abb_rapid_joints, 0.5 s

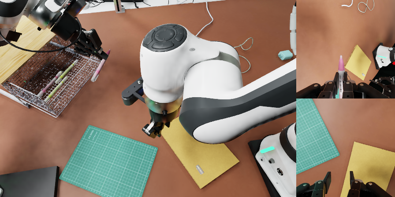R joints 61 -10 15 -149 6 138 34, 93 -115 168, -3 -2 -100, 63 -78 -1, 40. L joints 36 24 -81 -130 -32 142 8, 350 48 247, -30 -64 -71, -30 -64 71, 12. Camera -133 -55 716, 53 -5 -85, -13 -99 -3
T_ROB_R: MoveAbsJ [61.4,-10.2,15.5,-148.8,5.7,138.0,33.9], vmax, fine, tool0;
T_ROB_R: g_MoveTo 40.3;
T_ROB_L: MoveAbsJ [36.2,23.6,-81.5,-129.8,-32.2,142.4,8.3], vmax, fine, tool0;
T_ROB_L: g_MoveTo 11.9;

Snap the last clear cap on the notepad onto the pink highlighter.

T_ROB_R: MoveAbsJ [66.8,-13.0,10.9,-155.4,12.5,137.9,3.1], vmax, fine, tool0;
T_ROB_R: g_MoveTo 39.8;
T_ROB_L: g_MoveTo 0.0;
